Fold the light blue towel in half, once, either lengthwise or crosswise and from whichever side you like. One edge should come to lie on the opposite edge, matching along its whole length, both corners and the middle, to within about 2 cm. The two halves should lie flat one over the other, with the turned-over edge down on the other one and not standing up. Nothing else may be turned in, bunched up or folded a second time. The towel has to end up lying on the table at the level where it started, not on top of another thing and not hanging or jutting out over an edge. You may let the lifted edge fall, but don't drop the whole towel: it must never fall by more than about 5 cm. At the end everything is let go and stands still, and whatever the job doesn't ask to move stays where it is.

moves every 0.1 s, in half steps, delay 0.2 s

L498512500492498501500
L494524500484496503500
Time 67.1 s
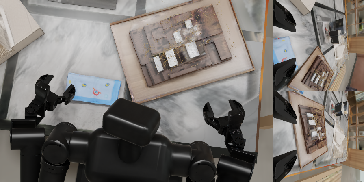C581 R578866301487558581599502514083e555826172 L418868322535559573591499458082e404829195

L494524506482498503500e443516544
L497518508484498503500e445512544
L492522505484498503500
L492524505482498503500
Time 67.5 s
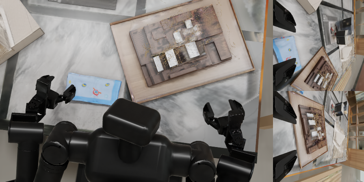C581 R578866301487558581599502514083e555826172 L417873322532569565592495461082e398833202

L492524507482496503500
L497518510486498501500
L497520508486498501500e470518558
L494524506482496503500e473520566
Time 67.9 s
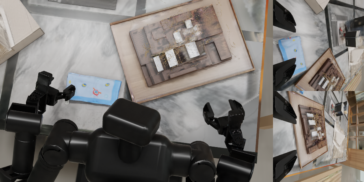C581 R578866301487558581599502514083e555826172 L416879322529577556593491464082e391838214

L492526505480496504500
L495518508486498501500
L494522502484498501500
L494528500480496502500e452472550
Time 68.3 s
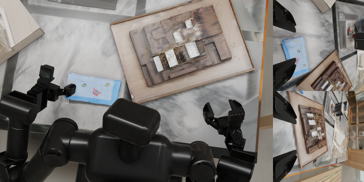C581 R578866301487558581599502514083e555826172 L415884323526584547594489467082e384839226

L496530502478498502500e452468554
L494526502482498501500
L496526500482498501500
L496528500482496501500e449440542
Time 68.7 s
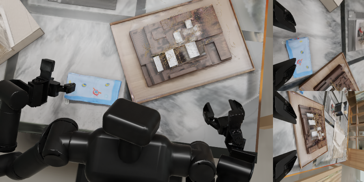C581 R578866301487558581599502514083e555826172 L413889323524590536595486471082e374832236

L496528500480498502500e445428546
L491532493480498506500
L492528497482498503500
L496522498484498501500e473450544
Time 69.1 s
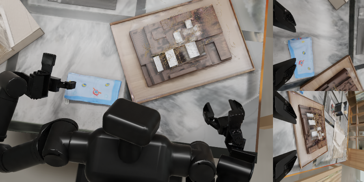C581 R578866301487558581599502514083e555826172 L412895323521595524596485476082e366823245

L494518502488498503500e475448542
L494520494488498503500
L496520494488498503500
L496516500490498503500
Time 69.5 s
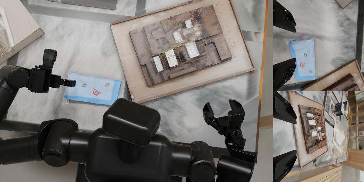C581 R578866301487558581599502514083e555826172 L411899323520597515596483479082e362815253

L496510500492500501500
L496510500492500501500
L498510502494498500500
L498510502494498502500
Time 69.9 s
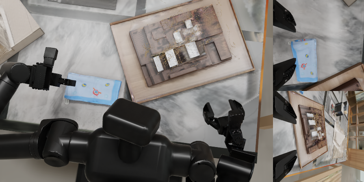C581 R578866301487558581599502514083e555826172 L411901323519598509597483481082e361811259

L498510500494498500500
L496508502494500500500
L498508500492500501500
L498508500492498503500
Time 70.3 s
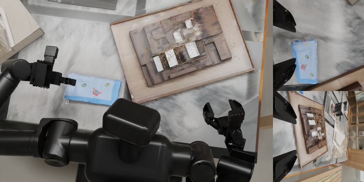C581 R578866301487558581599502514083e555826172 L410903323519598505597483483082e361809263

L496510502494498502500
L500510502494500500500
L500508502494500500500
L500508502494498500500
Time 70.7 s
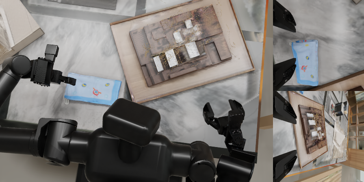C581 R578866301487558581599502514083e555826172 L410905323517599500597483484082e362811266

L500506502
hold
hold
hold
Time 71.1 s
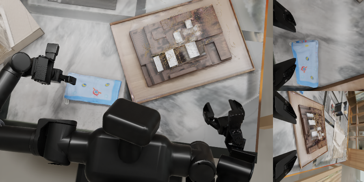C581 R578866301487558581599502514083e555826172 L410906324517599498597483486082e364813268

hold
L500512498500500500479
L500524498500500500479
L500530498500500498482
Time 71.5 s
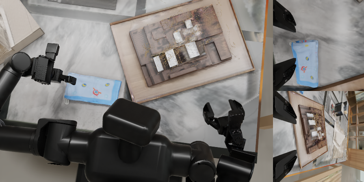C581 R578866301487558581599502514083e555826172 L410907324517599498597483485080e364814268

L500530498500500498491
L500522498
L502524496498500500488
L500528496498500500488
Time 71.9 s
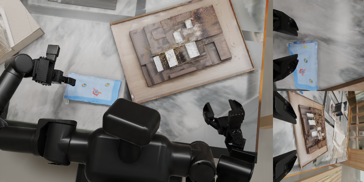C581 R578866301487558581599502514083e555826172 L409912324517598498597483486061e365818268

L502528500500500500491e504506504
L502528500e502502504
L498522500
L500522500
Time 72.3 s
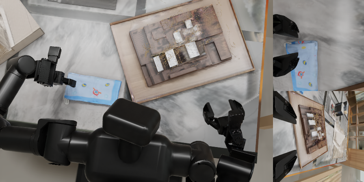C581 R578866301487558581599502514083e555826172 L410918323517598498597483485051e367820268

L502524502
L502522500
L500516502
L500514504
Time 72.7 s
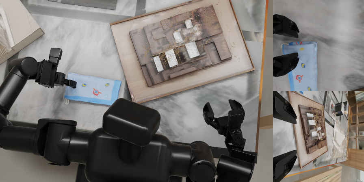C581 R578866301487558581599502514083e555826172 L409923323517599497597483485051e368822268

L500508502500500500460
L502502500500500500460
L502500500500500500460
L500500500500500500476
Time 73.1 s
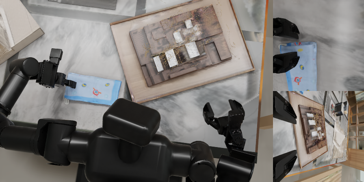C581 R578866301487558581599502514083e555826172 L410924323517599497597483486024e369824269

L498500502500500500489
L500500500500500500492
L500500500500500500492
L500500500500500500492
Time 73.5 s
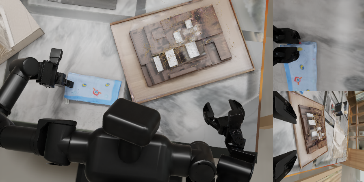C581 R578866301487558581599502514083e555826172 L410924323517598497597483486009e368823269

L500488500
L500476500
L500470502
L498476502
L498476500
L498472500
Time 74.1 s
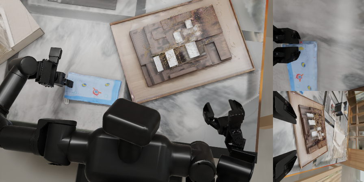C581 R578866301487558581599502514083e555826172 L410920323517598497597483486009e367821269

L500470500
L498476500e488474501
L498488500e492482501
hold
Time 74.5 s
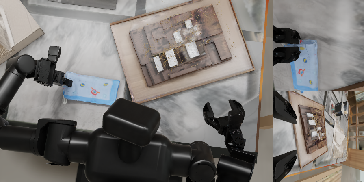C581 R578866301487558581599502514083e555826172 L410914323517598497597483486009e366818269

hold
hold
hold
hold
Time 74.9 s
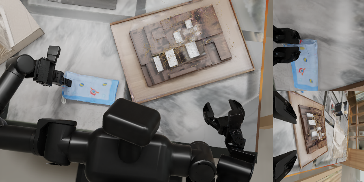C581 R578866301487558581599502514083e555826172 L409914323517599497597483486009e365816269

hold
L508490501500500504492
L514480499502500506492
L518476499502500506492
L512476497501500508492
L516476497501500508492
L516476499503500508492
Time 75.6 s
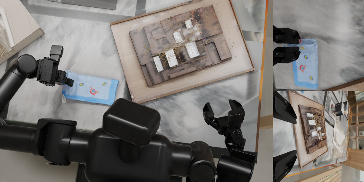C581 R578866301487558581599502514083e555826172 L412909323512599498598488486009e364815269

L516478497501500508492
L512480497501500508492
L520482498503502508492
L522482498503502508492
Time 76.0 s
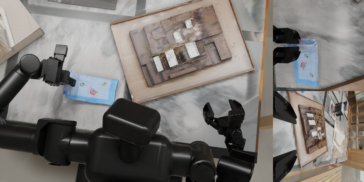C581 R578866301487558581599502514083e555826172 L415905322506600499599494486009e365815270

L526482496501500508492
L526484496501500508492
L528484496501500508492
L526484498501500508492
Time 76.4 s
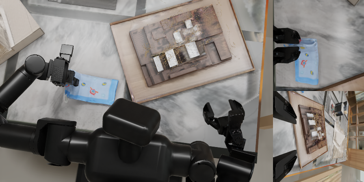C581 R578866301487558581599502514083e555826172 L419901322499600500599501486009e366816272

L528484498503502508492e506498520
L524486498503502508492e504490522
L520488496501502508492
L526490496501500508492
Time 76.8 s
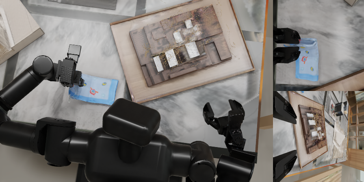C581 R578866301487558581599502514083e555826172 L424898321493600501599508486009e368818274

L532492496503500508492
L532492496503500508492e509484537
L528492498501502510492
L526490498501502510492
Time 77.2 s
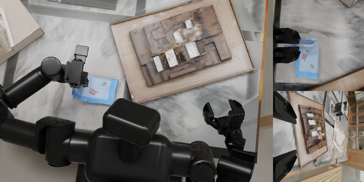C581 R578866301487558581599502514083e555826172 L430896320487599502598514487009e370818280

L526490498503502510492
L524492498503502508492
L524496498503502508492
L526500498501502510492
